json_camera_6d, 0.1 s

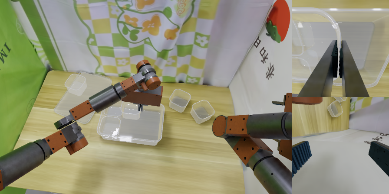R 373 66 634, 6 -4 100, 9 -99 -5, 88. L -22 47 972, -5 51 86, 99 14 -3, 2. Camera 953, 0 -52 -85
{"right": {"position": [0.373, 0.066, 0.634], "rotation": [-0.993, -0.097, 0.060, 0.094, -0.994, -0.050], "gripper": 0.088}, "left": {"position": [-0.022, 0.047, 0.972], "rotation": [0.136, -0.847, 0.513, 0.989, 0.143, -0.027], "gripper": 0.002}}

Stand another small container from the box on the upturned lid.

{"right": {"position": [0.373, 0.066, 0.634], "rotation": [-0.994, -0.097, 0.059, 0.094, -0.994, -0.050], "gripper": 0.088}, "left": {"position": [-0.022, 0.041, 0.963], "rotation": [0.133, -0.846, 0.516, 0.990, 0.138, -0.029], "gripper": 0.000}}
